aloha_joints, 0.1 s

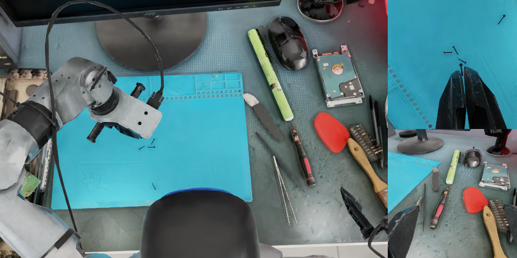R joints 18 -14 -71 -40 21 46 83, 162 -274 110, 88 40 -27, 40 -91 -3, 82. L joints -110 65 -112 6 -42 -6 -72, 272 110 67, -19 -33 -93, -86 51 -1, 1. Camera -2 15 851, 33 -1 -94, -3 -100 0
[-1.924, 1.132, -1.949, 0.105, -0.735, -0.111, -1.253, 0.01, 0.312, -0.251, -1.236, -0.705, 0.374, 0.797, 1.455, 1.00]

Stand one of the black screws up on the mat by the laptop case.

[-2.064, 1.012, -1.998, 0.082, -0.539, 0.040, -1.260, 0.00, 0.312, -0.251, -1.236, -0.705, 0.374, 0.797, 1.455, 1.00]
